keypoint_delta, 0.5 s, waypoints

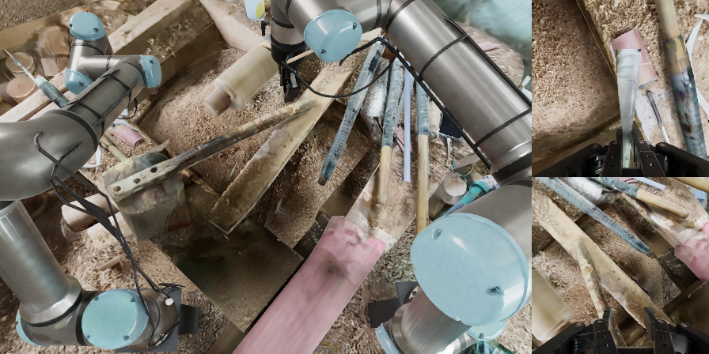R 39 621 518, 0 100 0, 18 0 -98, 46. L -517 841 707, -23 96 16, -87 -13 -47, 14. Camera 968, -2 91 42, 100 2 0

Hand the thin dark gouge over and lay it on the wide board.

R500500500499500505501500496 L390545491491495485457492484
